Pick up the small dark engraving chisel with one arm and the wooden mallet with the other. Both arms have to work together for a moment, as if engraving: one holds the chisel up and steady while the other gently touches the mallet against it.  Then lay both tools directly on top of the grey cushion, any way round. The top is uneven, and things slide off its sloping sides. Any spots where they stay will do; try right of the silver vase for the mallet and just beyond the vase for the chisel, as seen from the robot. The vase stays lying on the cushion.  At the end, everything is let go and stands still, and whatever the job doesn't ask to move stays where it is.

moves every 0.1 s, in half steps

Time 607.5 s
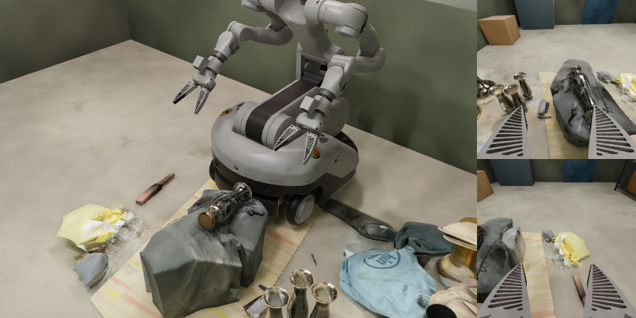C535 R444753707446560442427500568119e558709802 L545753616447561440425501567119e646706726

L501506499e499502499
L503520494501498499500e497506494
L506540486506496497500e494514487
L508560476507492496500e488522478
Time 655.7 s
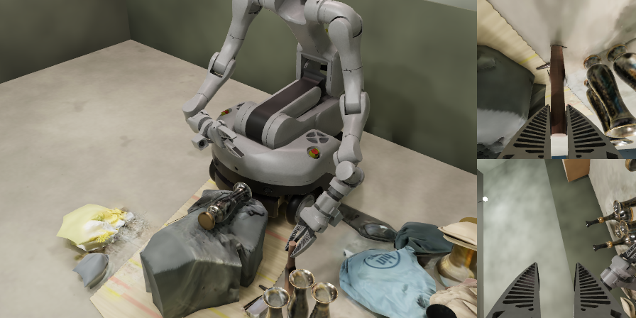C535 R501736608545479413535594495069e494726746 L544815559443577471545500411028e619722659

L482494495499508501500
L485494495500508503500
L486494494500508503500
L485494495500508503500
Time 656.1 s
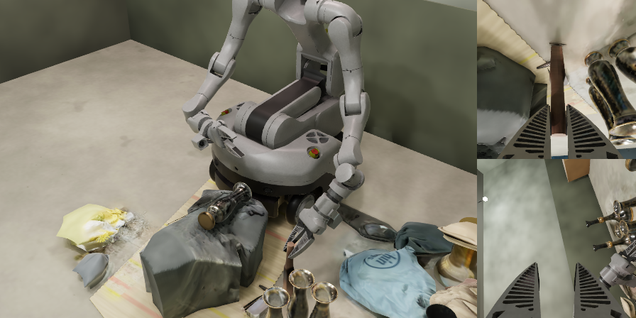C535 R501736608545479413535594495069e494726746 L543815558441577474541499409028e619720656

L483494496501506501500
L489496497
L492500497
L494502500
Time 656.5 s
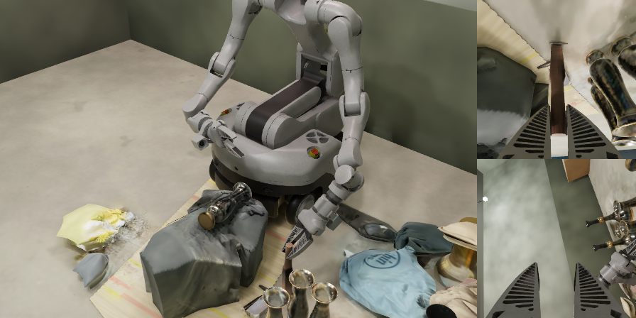C535 R501736608545479413535594495069e494726746 L542816558441577475539500408028e618719654

L493500498
L494500497
L494500497
L496500498
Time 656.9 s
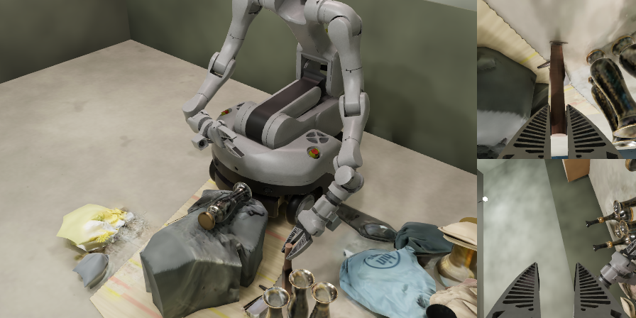C535 R501736608545479413535594495069e494726746 L541817558441576475539500408028e617719654

L496502498
L496502498
L497504500
L500504500
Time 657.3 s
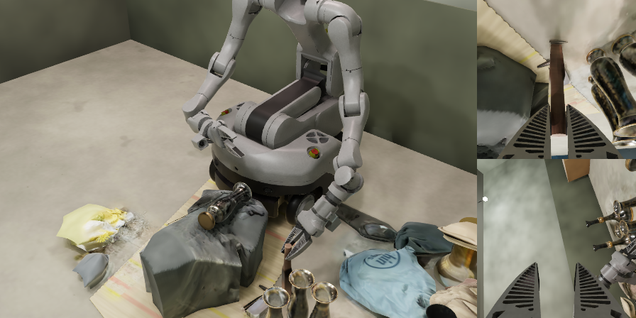C535 R501736608545479413535594495069e494726746 L541817558440576475539500408028e617719654

L500504500
L501504501
L501504501
L501504501
L501504501
L501504501
L501504501
L501504501
L501504501
L501504501
L501504501
L501504501
L501504501
L501504501
L501502501
hold
L506500503499500501500
L508500506498500504500
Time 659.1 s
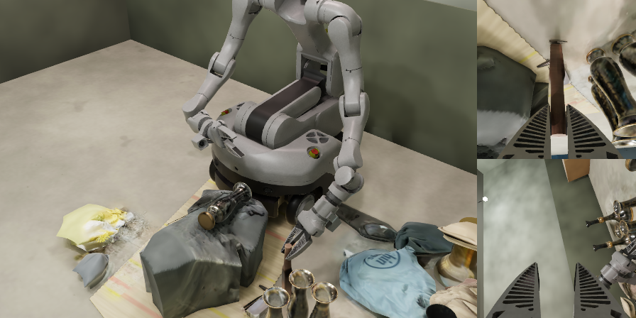C535 R501736608545479413535594495069e494726746 L541816558440576475539500408028e618719654

L510500505497500506500
L510500505497500506500
L510502505497500506500
L510502505498500507500
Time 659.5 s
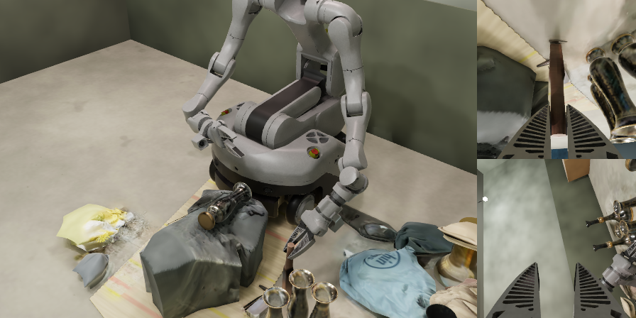C535 R501736608545479413535594495069e494726746 L543816559437573473538500408028e620720656

L510502505
L510502505
L508502506
L508502506
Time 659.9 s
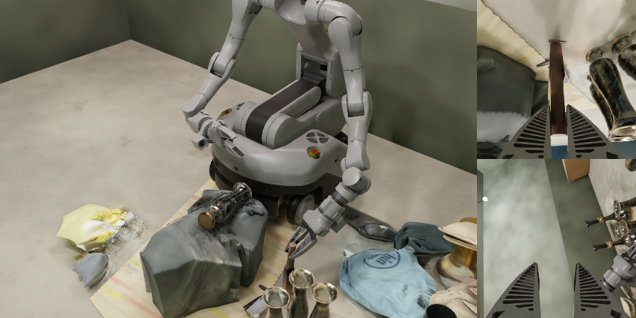C535 R501736608545479413535594495069e494726746 L544816559436572473539500408028e621720657

L510502505
L510502505
L510502505
L510502508
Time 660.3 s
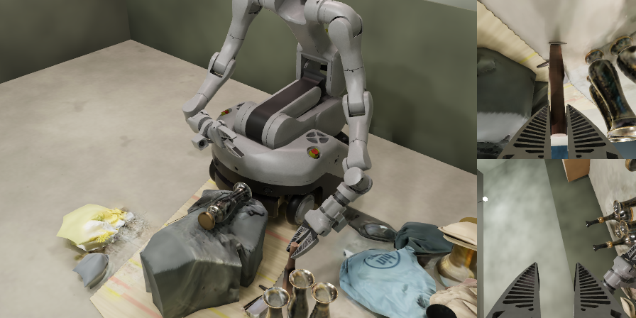C535 R501736608545479413535594495069e494726746 L546816559436572473539500408028e622720657

L511502506
L510502505
L510502505
L510502505501498499500
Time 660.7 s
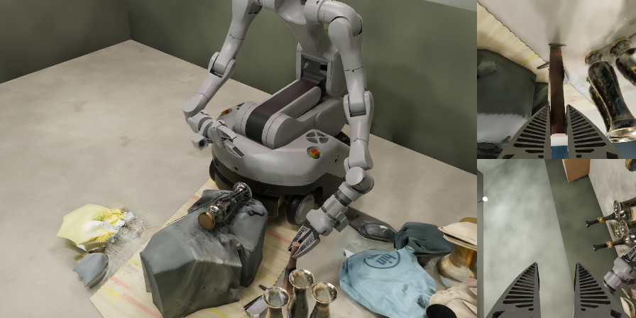C535 R501736608545479413535594495069e494726746 L547816560436572473539500408028e623720658

L510502505
L510502505500496500500
L510502505e501510518
L507502505500496500500
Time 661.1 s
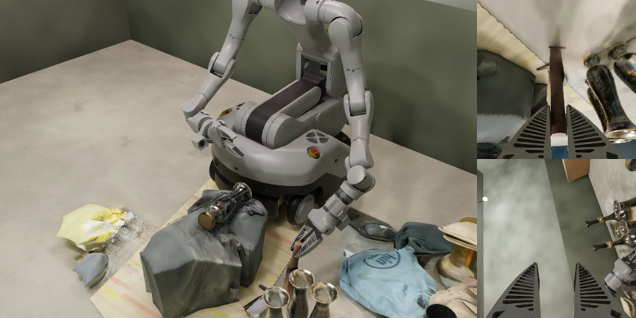C535 R501736608545479413535594495069e494726746 L549816560436572471541500409028e623721661

L505502506500496500500
L507500505
L508500503501496499500
L508500503
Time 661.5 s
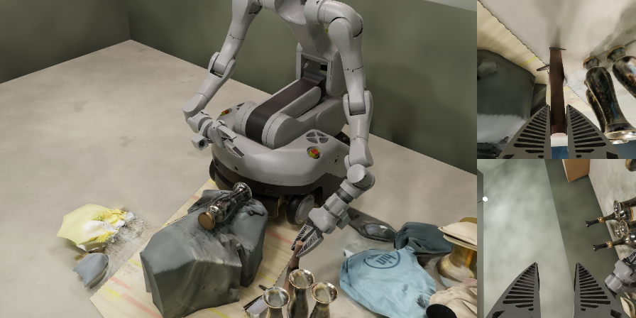C535 R501736608545479413535594495069e494726746 L550816561437572470543500410028e623722663

L508500503500496500500
L508502503
L506502503
hold
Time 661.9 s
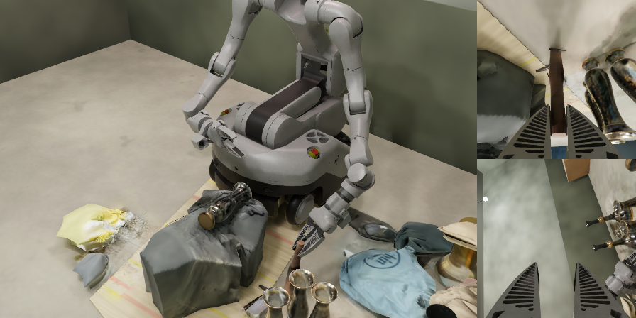C535 R501736608545479413535594495069e494726746 L551816561438572469545500411028e624722664

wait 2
L497496500500498500490
L496494498
L488494492500502497490
L481494488502504493490
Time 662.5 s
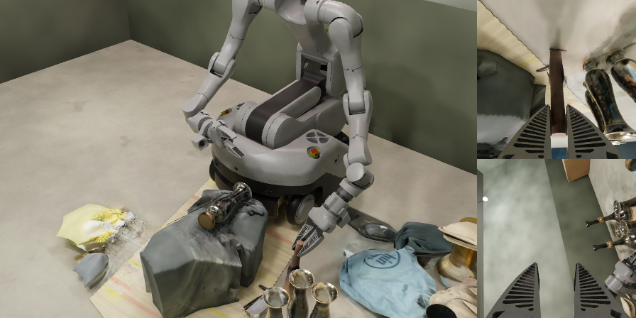C535 R501736608545479413535594495069e494726746 L550816561439573469545500411028e623722664

L478492485503504492490
L480492483503504492490
L481492485503504494490
L482492486503504494490
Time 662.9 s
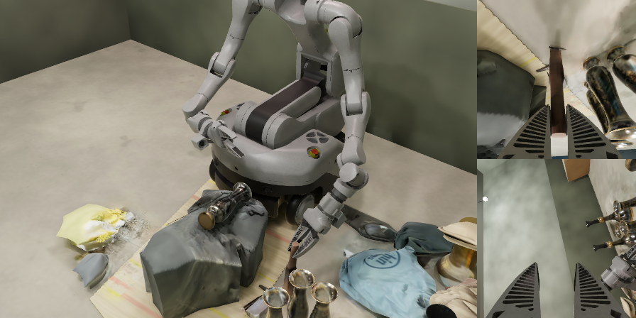C535 R501736608545479413535594495069e494726746 L547816559442577473543500410028e620721658

L484496488503504492490
L484496488503502492490
L489494491e503486476
L493496495e511488485
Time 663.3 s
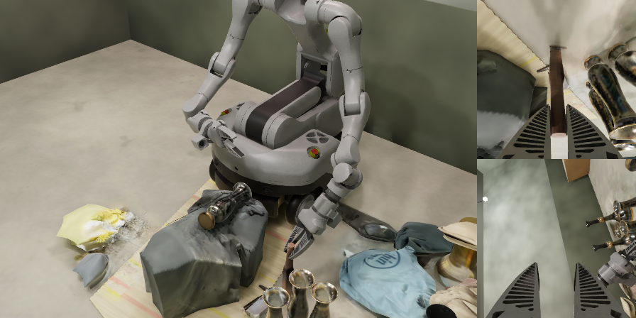C535 R501736608545479413535594495069e494726746 L544816558445580475541500409028e618719654

L506498495
L501500499
L497502500
hold
